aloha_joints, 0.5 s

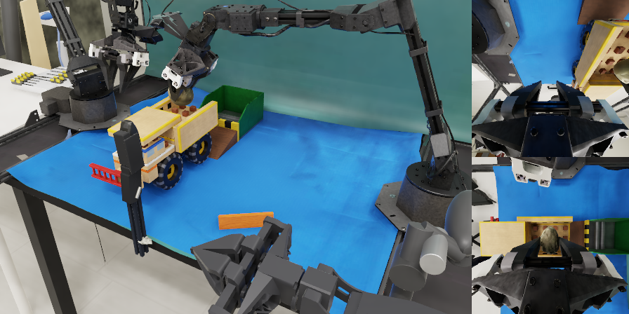R joints 7 25 -20 -3 56 7, -54 106 190, -1 50 -87, 100 1 0, 38. L joints -10 -27 38 -15 77 -97, -92 268 188, -26 0 -97, 0 -100 0, 34. Camera -777 -448 546, 75 42 -51, 49 -87 0
[-0.179, -0.477, 0.666, -0.262, 1.344, -1.699, 0.55, 0.116, 0.437, -0.355, -0.059, 0.972, 0.122, 0.63]

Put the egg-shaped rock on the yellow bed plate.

[-0.179, -0.477, 0.666, -0.262, 1.344, -1.699, 0.56, 0.118, 0.447, -0.293, -0.065, 0.907, 0.132, 0.00]
